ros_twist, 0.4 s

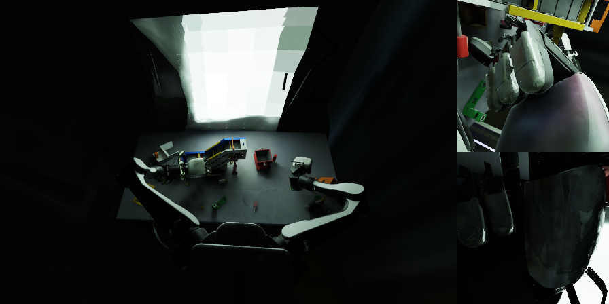R 431 -309 57, 11 14 -98, -86 51 -2, 27, tips 30 98 74, 32 45 78, 27 73 8, 43 70 -3, 56 69 -17. L 390 209 75, 11 -25 -96, 25 -93 27, 12, tips 28 -88 77, 28 -49 79, 22 -72 16, 38 -71 6, 54 -70 -5. Camera -198 31 1221, 54 4 -84, 9 -100 2

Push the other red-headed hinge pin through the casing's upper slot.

right_twist: {linear: {x: 0.000, y: 0.000, z: 0.000}, angular: {x: 0.00, y: 0.00, z: 0.00}}
right_gripper: {position: 0.032}
right_thumb: {thumb_x: 0.000, thumb_y: 0.000, thumb_z: 0.000}
right_index: {index_x: 0.000, index_y: 0.000, index_z: 0.000}
right_middle: {middle_x: 0.000, middle_y: 0.000, middle_z: 0.000}
right_ring: {ring_x: 0.000, ring_y: 0.000, ring_z: 0.000}
right_little: {little_x: 0.000, little_y: 0.000, little_z: 0.000}
left_twist: {linear: {x: 0.015, y: 0.003, z: 0.002}, angular: {x: 0.00, y: 0.00, z: 0.00}}
left_gripper: {position: 0.003}
left_thumb: {thumb_x: 0.000, thumb_y: 0.000, thumb_z: 0.000}
left_index: {index_x: 0.000, index_y: 0.000, index_z: 0.000}
left_middle: {middle_x: 0.000, middle_y: 0.000, middle_z: 0.000}
left_ring: {ring_x: 0.000, ring_y: 0.000, ring_z: 0.000}
left_little: {little_x: 0.000, little_y: 0.000, little_z: 0.000}
